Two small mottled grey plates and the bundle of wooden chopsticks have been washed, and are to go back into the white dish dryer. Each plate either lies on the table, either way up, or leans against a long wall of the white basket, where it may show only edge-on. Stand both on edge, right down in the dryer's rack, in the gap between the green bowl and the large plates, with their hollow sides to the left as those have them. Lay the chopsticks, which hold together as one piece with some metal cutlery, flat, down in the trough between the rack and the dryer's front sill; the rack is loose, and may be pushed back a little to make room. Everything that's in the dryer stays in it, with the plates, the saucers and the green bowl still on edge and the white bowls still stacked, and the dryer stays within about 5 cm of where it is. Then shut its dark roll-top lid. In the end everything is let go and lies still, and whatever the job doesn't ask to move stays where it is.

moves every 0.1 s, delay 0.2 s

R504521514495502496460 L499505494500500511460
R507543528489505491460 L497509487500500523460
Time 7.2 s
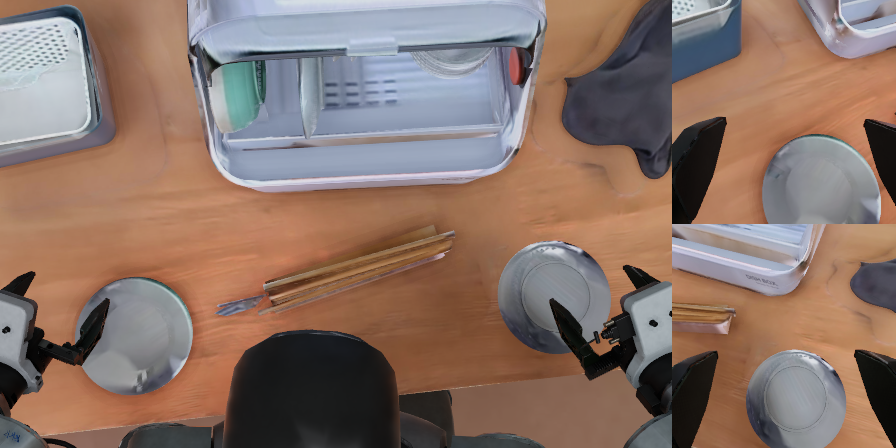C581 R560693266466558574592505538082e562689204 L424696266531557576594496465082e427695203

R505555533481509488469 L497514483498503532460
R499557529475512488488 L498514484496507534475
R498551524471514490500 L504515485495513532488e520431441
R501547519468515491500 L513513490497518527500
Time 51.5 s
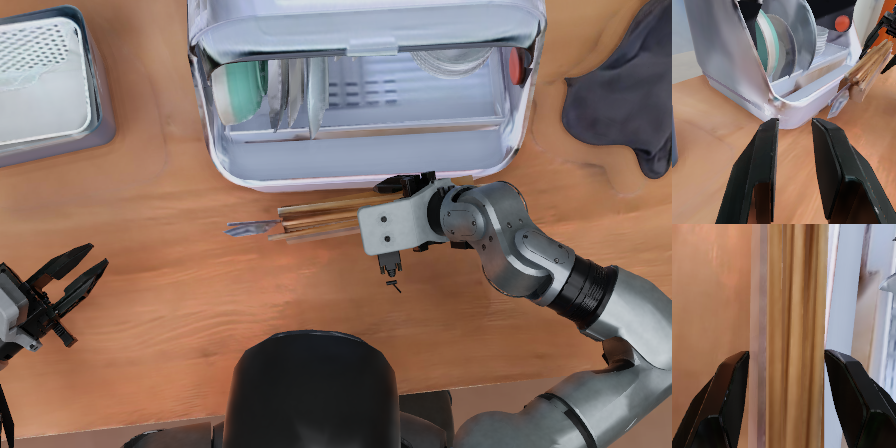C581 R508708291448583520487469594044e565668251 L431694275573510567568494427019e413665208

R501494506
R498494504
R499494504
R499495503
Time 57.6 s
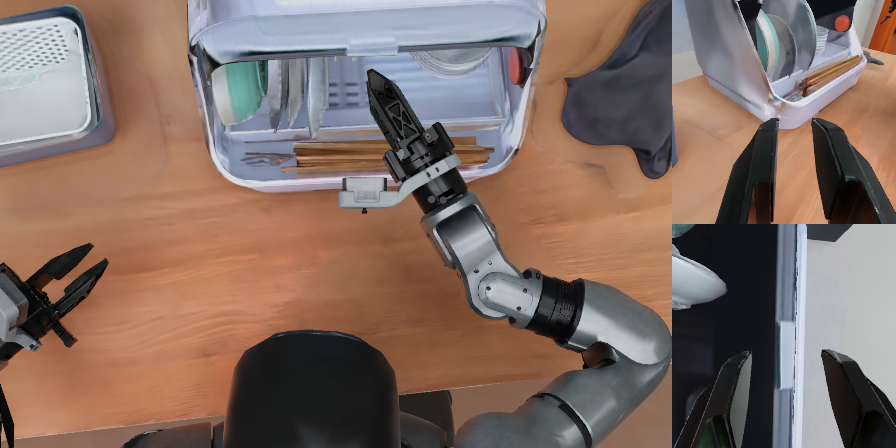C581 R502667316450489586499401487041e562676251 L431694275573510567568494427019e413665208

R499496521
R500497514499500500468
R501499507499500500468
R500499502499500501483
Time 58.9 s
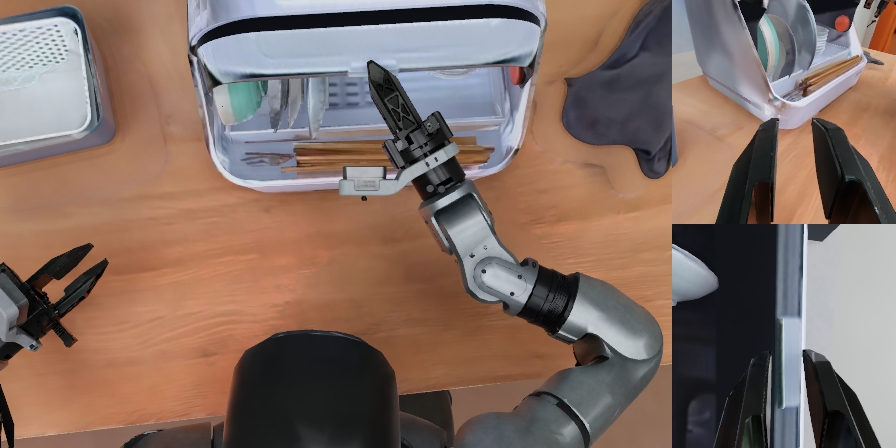C581 R503668315450478584500403475018e562679249 L431694275573510567568494427019e413665208

R501516472515500501490
R501519473515500501490
R500522474515499500490
R500524475514499500490
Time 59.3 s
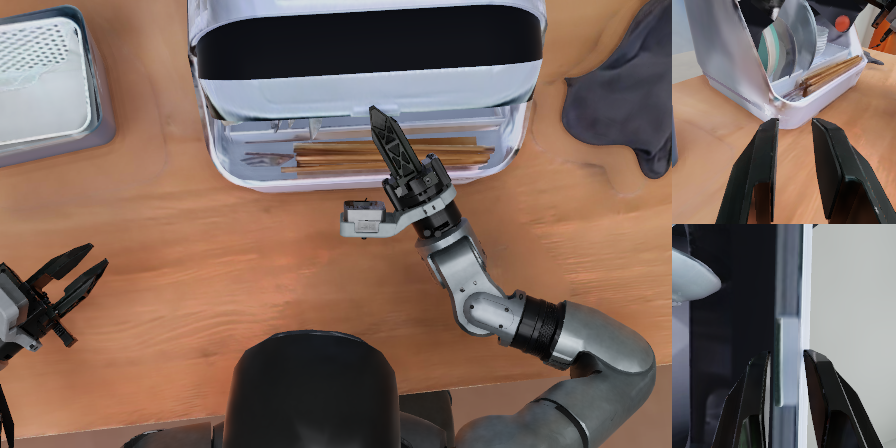C581 R503673306451462579501410457019e561686244 L431694275573510567568494427019e413665208

R500527477514499500490
R499529478513499500490
R499522484508499499522
R498515490502498498521
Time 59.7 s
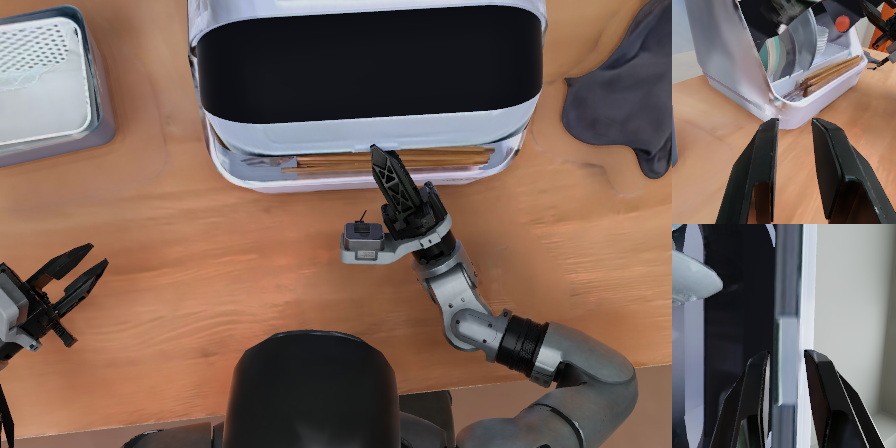C581 R503679300452449571502418442020e559691241 L431694275573510567568494427019e413665208

R498507494499498499515
R498505496e500503494
R498504496e499504494
R498502497
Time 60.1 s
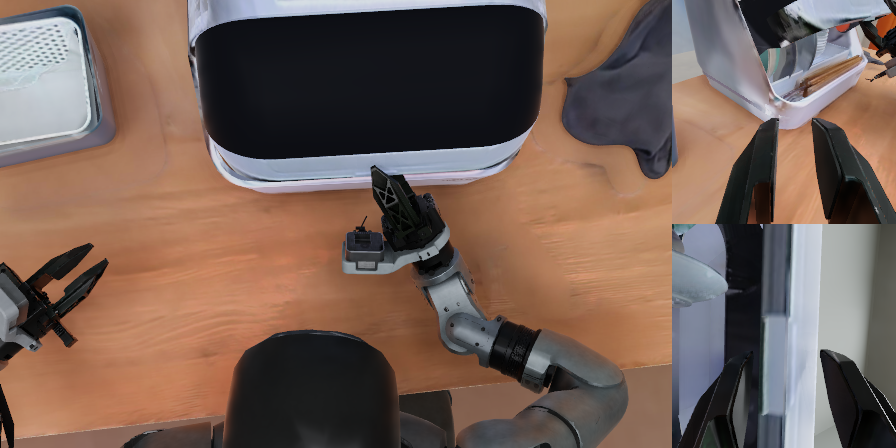C581 R503683298451446568501421439040e558693239 L431694275573510567568494427019e413665208

R498500497
R500507493495499500520
R501514490490499499520
R503521490486500499522
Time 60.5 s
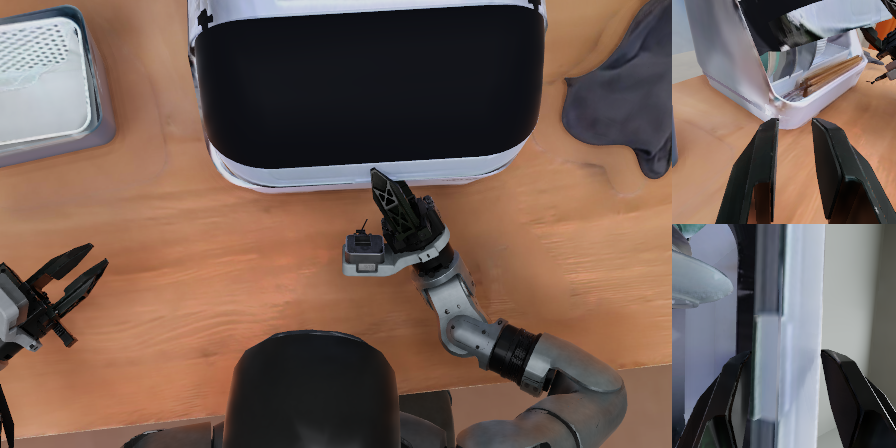C581 R503684297450447569502420440050e558694237 L431694275573510567568494427019e413665208

R503522491487500499513
R502525493487500499506
R501527496487500499500
R500527498488500500509
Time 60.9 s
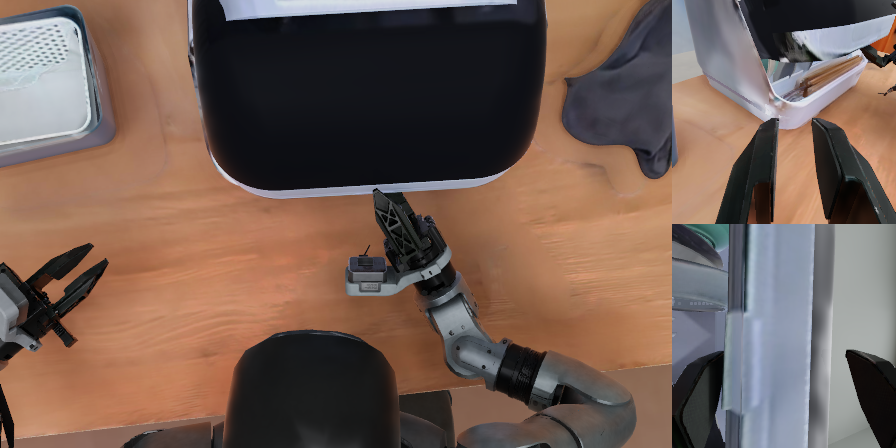C581 R504691294450458576501412452071e560694234 L431694275573510567568494427019e413665208

R500527499489500500508
R500526497491500499500
R501524495492500499500
R501522491493500500500
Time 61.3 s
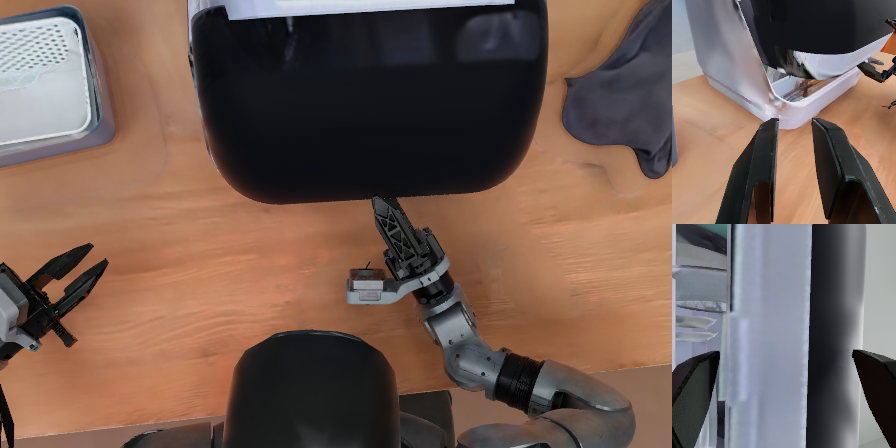C581 R504699293450467580500407462079e560695232 L431694275573510567568494427019e413665208

R501520488493500500500
R501513483489500499500
R501506480487500499500
R508501479484500499500
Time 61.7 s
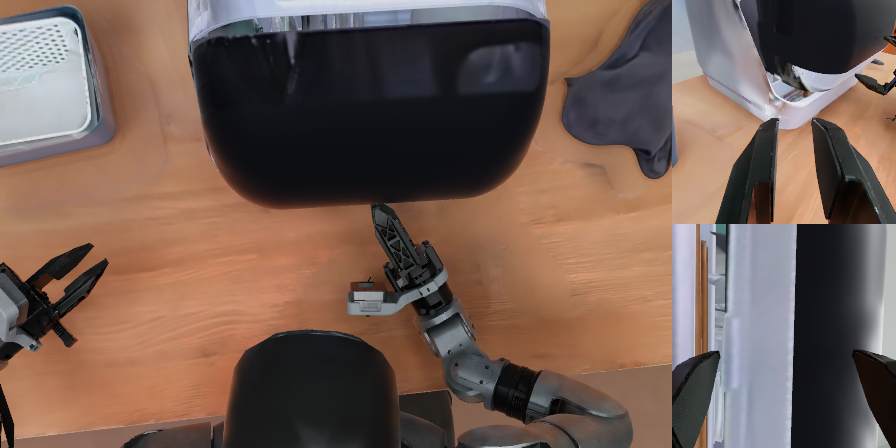C581 R505705290450474582500405470080e561694229 L431694275573510567568494427019e413665208

R516500481482500499500
R528503484482499499500
R535507488482500501500
R524506493488500502500
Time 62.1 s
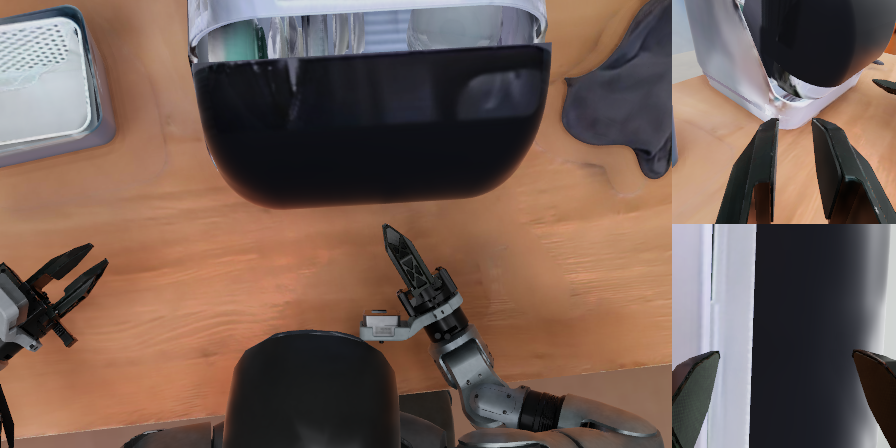C581 R511705283449491586497401488080e566688224 L431694275573510567568494427019e413665208

R509504497493500503500
R500503498497500502500
R501504498
R501504498
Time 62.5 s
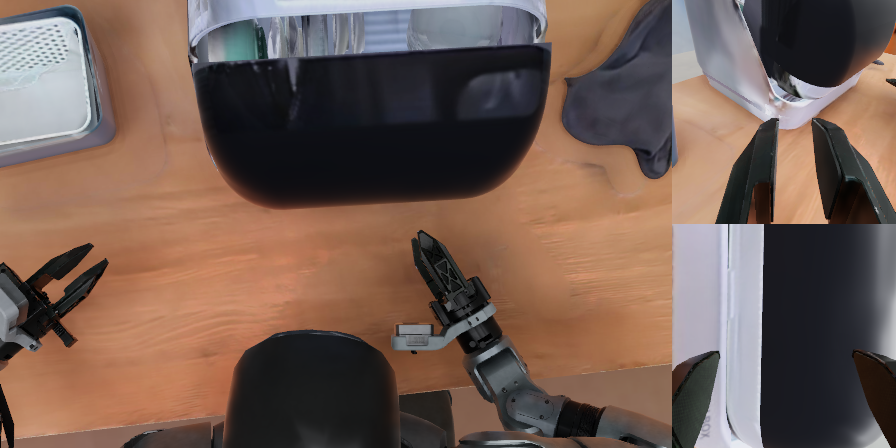C581 R517705281449497586499400496080e571680222 L431694275573510567568494427019e413665208

R501504498
R501504498
R501503499
R501502499
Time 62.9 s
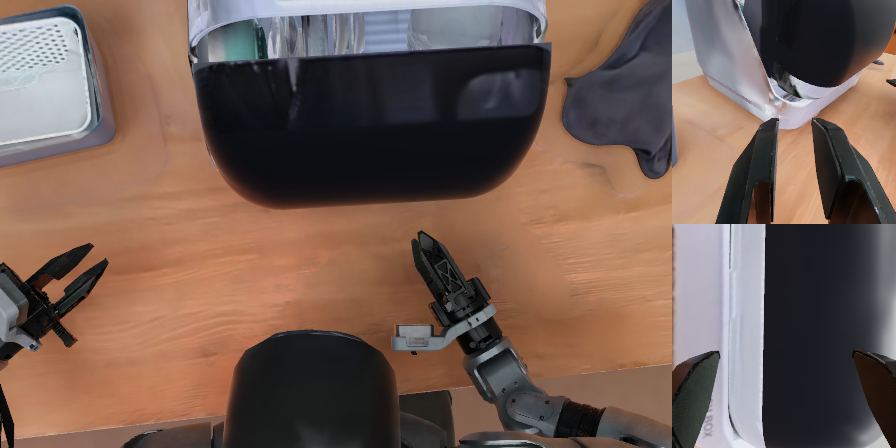C581 R517706281450497586499400496080e571680222 L431694275573510567568494427019e413665208

hold
hold
hold
hold
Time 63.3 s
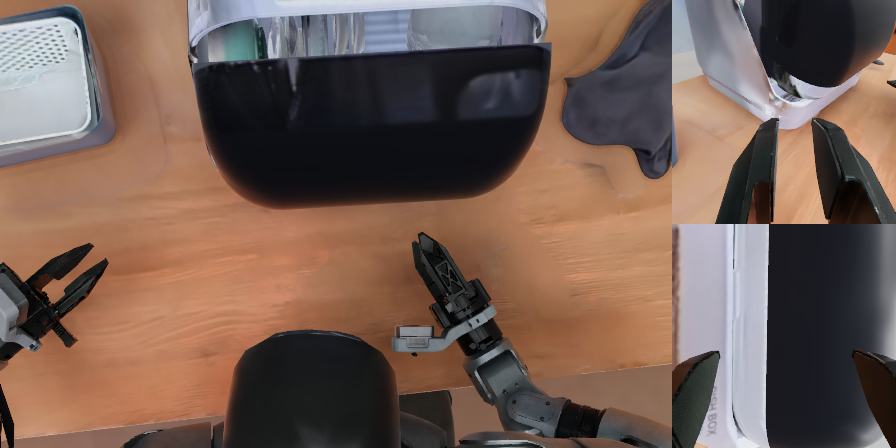C581 R517706281450498586499400497080e571680222 L431694275573510567568494427019e413665208

hold
hold
hold
hold
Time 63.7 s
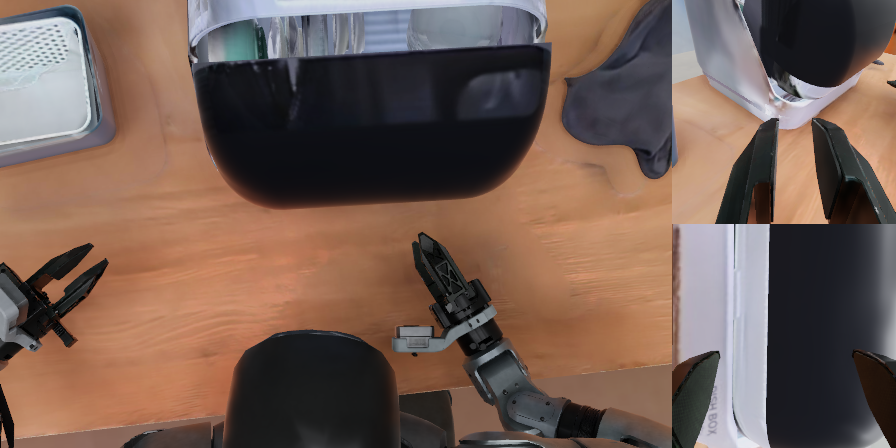C581 R517706281450498586499400497080e571680222 L431694275573510567568494427019e413665208

hold
hold
hold
hold
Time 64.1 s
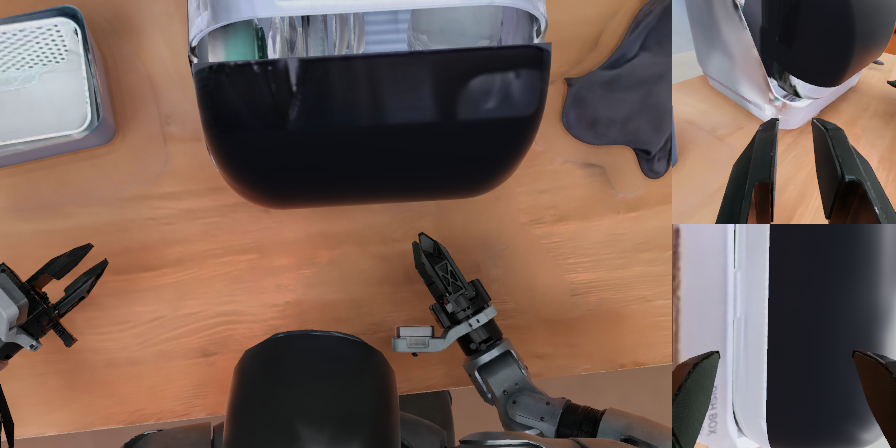C581 R517706281450498586499400497080e571680222 L431694275573510567568494427019e413665208

hold
hold
hold
hold
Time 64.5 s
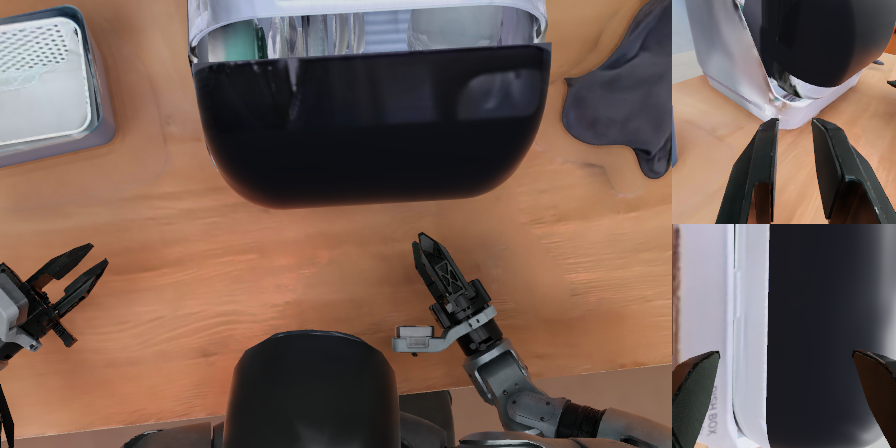C581 R517706281450498586499400497080e571680222 L431694275573510567568494427019e413665208

done
